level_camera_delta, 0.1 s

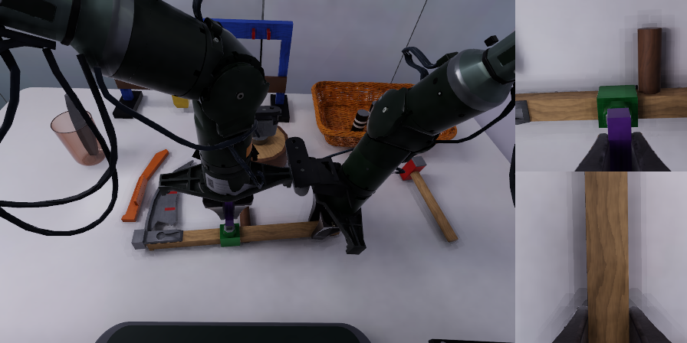R 116 419 241, -27 96 -7, -9 4 99, 20. L -31 348 228, -2 100 5, 99 2 11, 11. Camera 439, 2 76 65, 100 -3 0

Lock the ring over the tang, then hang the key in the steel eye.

R500500500500499500480 L481495497501500502489
